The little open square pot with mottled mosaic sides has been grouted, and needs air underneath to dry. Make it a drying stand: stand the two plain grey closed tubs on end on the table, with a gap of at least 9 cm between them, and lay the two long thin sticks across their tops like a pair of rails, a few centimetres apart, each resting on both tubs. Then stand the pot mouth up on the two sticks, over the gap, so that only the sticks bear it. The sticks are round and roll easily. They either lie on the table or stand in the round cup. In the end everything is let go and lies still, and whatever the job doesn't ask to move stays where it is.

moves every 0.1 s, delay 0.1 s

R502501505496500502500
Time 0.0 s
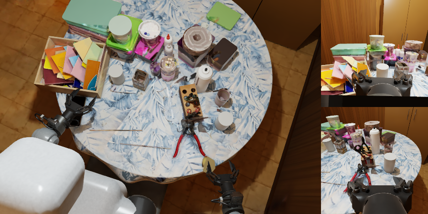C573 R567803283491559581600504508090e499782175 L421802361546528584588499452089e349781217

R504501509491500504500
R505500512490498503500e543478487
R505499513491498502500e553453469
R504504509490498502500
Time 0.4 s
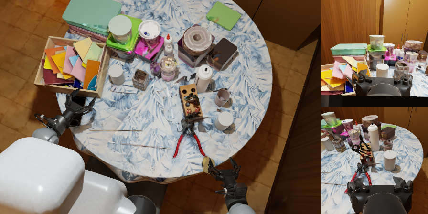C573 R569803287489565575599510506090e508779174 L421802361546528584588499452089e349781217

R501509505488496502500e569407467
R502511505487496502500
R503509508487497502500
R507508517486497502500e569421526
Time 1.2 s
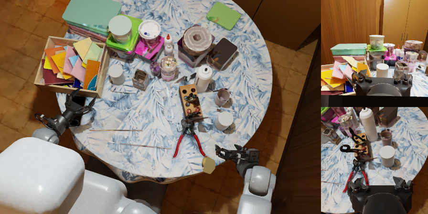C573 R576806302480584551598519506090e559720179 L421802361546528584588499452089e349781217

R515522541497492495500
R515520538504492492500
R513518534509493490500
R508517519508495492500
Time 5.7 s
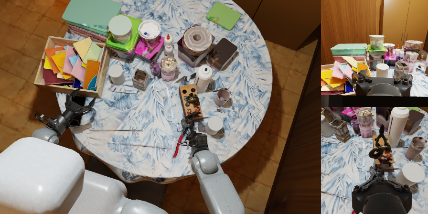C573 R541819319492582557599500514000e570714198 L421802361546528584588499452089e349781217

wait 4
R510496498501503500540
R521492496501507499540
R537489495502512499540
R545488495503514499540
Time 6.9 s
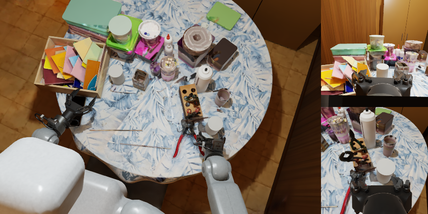C573 R563815316506579561599500490084e566713189 L421802361546528584588499452089e349781217

R514499499501504500500
R506499500
R502499500
R502499500
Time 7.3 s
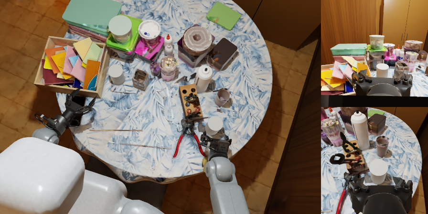C573 R567815316509578562599501485089e566713189 L421802361546528584588499452089e349781217

R502499500
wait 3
R502507506
R503515512
R502524518
R501529520
R500530520
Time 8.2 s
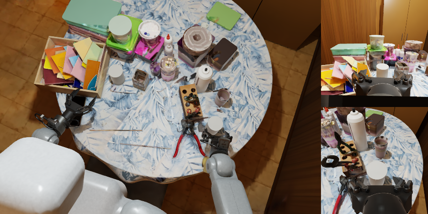C573 R569819321510577562599501484089e568714194 L421802361546528584588499452089e349781217

R500529519
R499523514
R499518510
R498512506
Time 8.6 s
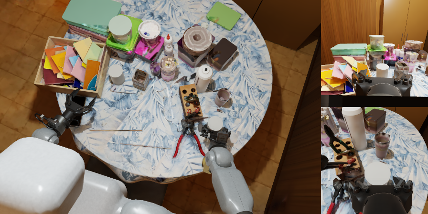C573 R571830329510578562599501484089e573716208 L421802361546528584588499452089e349781217

R498508504
R498505502499499500460
R499503500499500500460
R498502499500500500460
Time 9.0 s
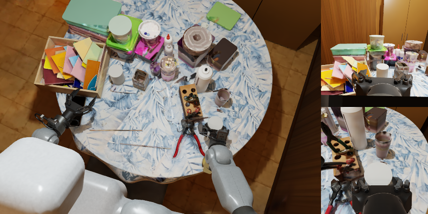C573 R571832330509578562599500484078e574717212 L421802361546528584588499452089e349781217

R498502499500500500460
R498502499499499500460
R498502499499499500460
R498502499
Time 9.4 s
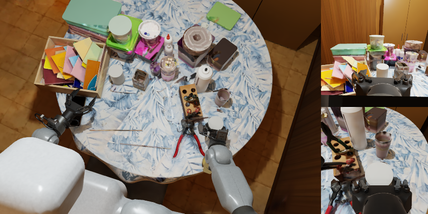C573 R571832330510578562599500484072e574717212 L421802361546528584588499452089e349781217

R499502499
R499502499
R499501499
R499501499
R499501499
R499501499
R499501499
R499501499
hold
R499488499
R499476499
R488466492502496500490
R477462485504493500490
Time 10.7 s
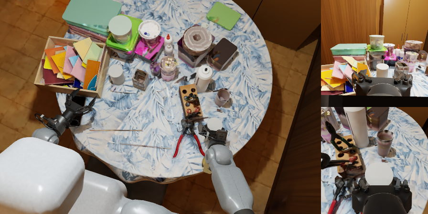C573 R568829328507580560599500488072e573716208 L421802361546528584588499452089e349781217

R460469479503489500490
R449474481503486500490
R440481492502485500490
R438487501502485500490
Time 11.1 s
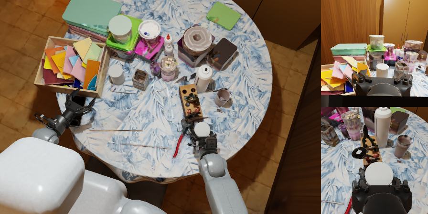C573 R549820319495579561600501506072e569714196 L421802361546528584588499452089e349781217

R436491515502484500490
R434495521502484500490
R435498529502485499490
R435501533502486500490
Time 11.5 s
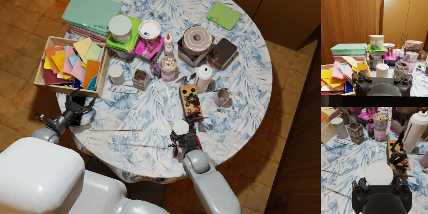C573 R527818321484579559597501525072e571715202 L421802361546528584588499452089e349781217

R436502537502486500490
R439504540502487500490
R440504543502487500490
R441504545502488501490e491505582
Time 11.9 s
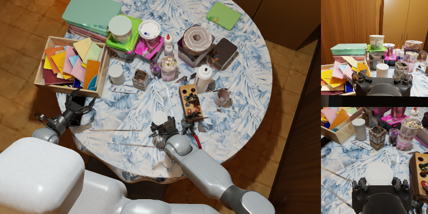C573 R499822335472579554590501544072e575720233 L421802361546528584588499452089e349781217

R443505547502489500490e484504580
R446505549503489499490
R451504545503490500490
R456505539502492501490
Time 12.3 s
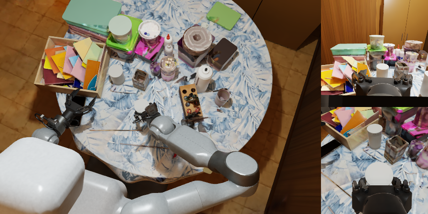C573 R478826350464579549582501558072e569723262 L421802361546528584588499452089e349781217

R473509527502496501490
R485514516501498500490
R495512508e493503511
R498506506
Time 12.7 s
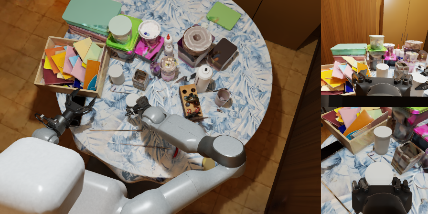C573 R468831358461579547578501563072e562727274 L421802361546528584588499452089e349781217

R501503504
R502503503
R503503502501501500518
R503503501501501500518
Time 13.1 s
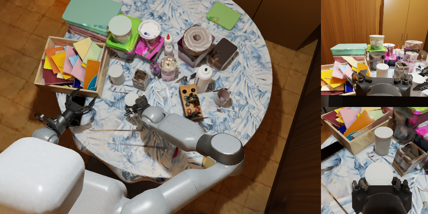C573 R467832359460578548578501563072e561727276 L421802361546528584588499452089e349781217

R504502502501501500516
R502496506502501500505
R503496506
R502497505
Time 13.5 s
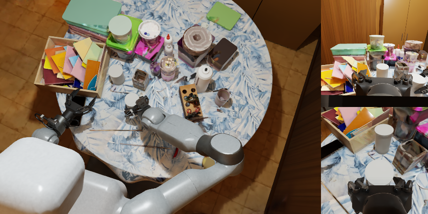C573 R467834358461579547578501563088e561728276 L421802361546528584588499452089e349781217

R501497504
R501497503
R501498502
hold
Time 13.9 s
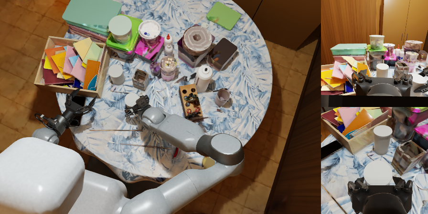C573 R468833359461578548578501562088e561727275 L421802361546528584588499452089e349781217

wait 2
R503491495
R507482490
R514470483
R518461479
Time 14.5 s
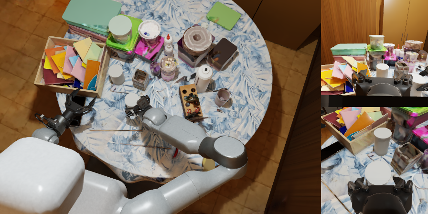C573 R470828356461578548578500563088e564724272 L421802361546528584588499452089e349781217

R513462473498495497500
R506466469496489493500
R492485472495482489480e495465511
R481502475495477487480e482463536
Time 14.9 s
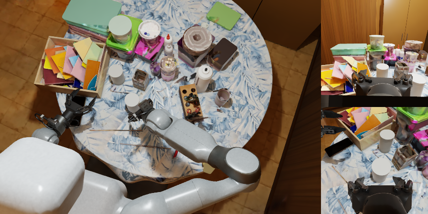C573 R474816346461582542573499569088e569716263 L421802361546528584588499452089e349781217

R477515474494474486460
R477518475494473487466
R478524475494472489460e462472549
R479528475494472491473e456472549
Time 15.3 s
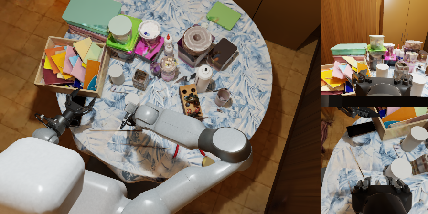C573 R464821334465592520540495592040e559704279 L421802361546528584588499452089e349781217

R486529479495475493485
R488528482496478497500
R493523486496484499500
R496520488497489499500e478497518
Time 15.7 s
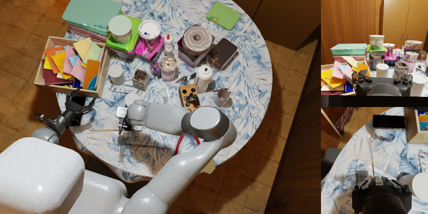C573 R458831327467594504506498600020e546698293 L421802361546528584588499452089e349781217

R498511494498494499500e485495512
R501505497
hold
hold
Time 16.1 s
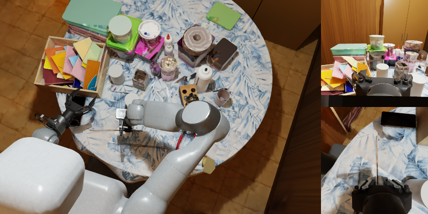C573 R457835325468595499499500600020e541698297 L421802361546528584588499452089e349781217

R501501498
R501501498
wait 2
R494516499
R488532498
R486534495
R488528495
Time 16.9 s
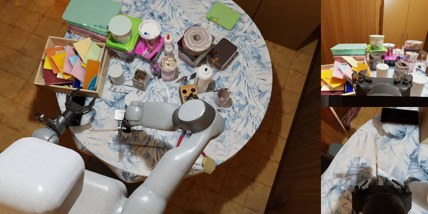C573 R455842325468595499499500600020e538703300 L421802361546528584588499452089e349781217

R493516498
R497508498
R498504500500500501492
R499504500500500501492
